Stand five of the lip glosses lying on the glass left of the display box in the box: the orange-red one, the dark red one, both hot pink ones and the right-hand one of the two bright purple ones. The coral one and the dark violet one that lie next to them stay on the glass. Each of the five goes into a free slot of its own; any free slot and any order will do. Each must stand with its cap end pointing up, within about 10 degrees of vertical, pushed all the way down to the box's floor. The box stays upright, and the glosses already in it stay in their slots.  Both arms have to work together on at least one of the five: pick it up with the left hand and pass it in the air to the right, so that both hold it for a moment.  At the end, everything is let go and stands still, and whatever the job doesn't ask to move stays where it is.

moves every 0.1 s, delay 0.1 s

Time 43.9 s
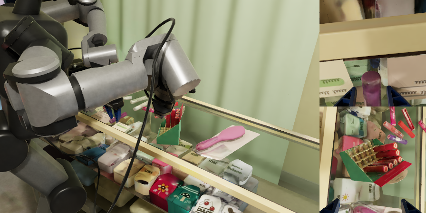C529 R505612452495571570544438565060e448562374 L455663516509599511426500567030e430562563

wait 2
R501499500e502498501
R502497501499499500500e506492502
R505495503498498501500e512485505
R508493507497497502500e518479509
R510492511497496503500e523475513
R511491516497495503500e527472518
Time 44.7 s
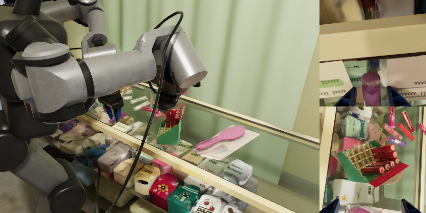C529 R507609455490573568542441569060e455555378 L455663516509599511426500567030e430562563

R513492521497494503500e531471524
R513493529498493504500e534472530
R512496536498493504500e536476536
R509500543499493505500e537481541
R505504551500492506500e538487546
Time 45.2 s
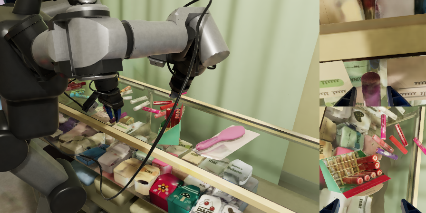C529 R513604472476572565537445575060e472543394 L455663516509599511426500567030e430562563

R503508555501492506500e536493550
R498512558502492506500e533501552
R493515559502492507500e529507551
R489517559503493507500e526513551
R485519556504493507500e520516547
